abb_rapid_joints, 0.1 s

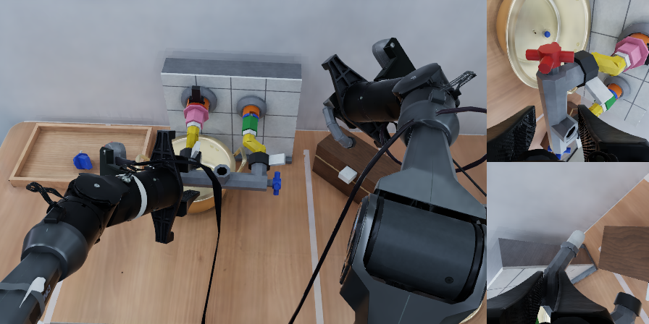R joints -21 91 -69 45 46 0, 420 -162 203, 66 34 -67, -38 -62 -68, 15. L joints 0 62 -28 -62 29 -30, 284 70 152, 69 -39 -61, 66 1 75, 41. Camera -133 -41 702, 64 4 -77, 6 -100 0
T_ROB_R: MoveAbsJ [-21.3,90.9,-68.7,45.4,46.0,-0.4], vmax, fine, tool0;
T_ROB_R: g_MoveTo 15.0;
T_ROB_L: MoveAbsJ [-0.5,62.3,-28.4,-62.1,28.8,-30.2], vmax, fine, tool0;
T_ROB_L: g_MoveTo 41.0;

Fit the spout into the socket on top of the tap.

T_ROB_R: MoveAbsJ [-16.4,85.6,-66.6,46.4,55.0,21.6], vmax, fine, tool0;
T_ROB_R: g_MoveTo 0.0;
T_ROB_L: g_MoveTo 42.3;
